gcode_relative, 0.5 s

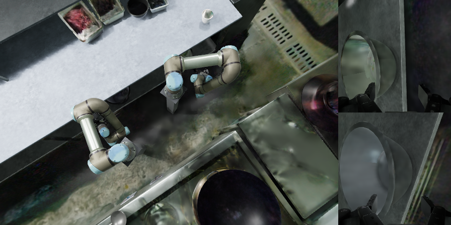R -469 -312 -361, -65 2 -76, 76 -2 -65, 72. L -22 706 -373, -63 28 -73, 66 -30 -69, 72. Camera 225 -61 1348, -11 14 -98, 80 60 0

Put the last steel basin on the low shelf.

T1 G91 G1 X50.0 Y-19.2 Z19.7 A0.0 B0.0 C0.0 S72.0
T2 G91 G1 X0.0 Y0.0 Z0.0 A0.0 B0.0 C0.0 S72.0
